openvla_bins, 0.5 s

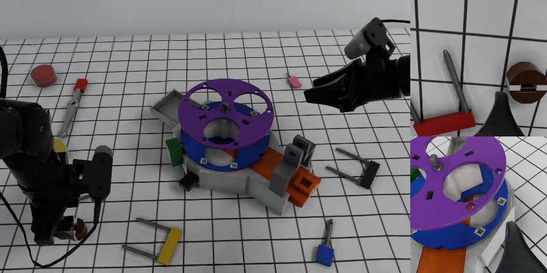R 182 -76 609, -75 6 65, 54 -51 67, 34. L -217 130 583, 2 64 77, 9 76 -64, 49. Camera 581, -2 -63 -77

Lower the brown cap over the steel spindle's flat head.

128 128 128 128 128 128 87 128 139 141 128 128 128 126
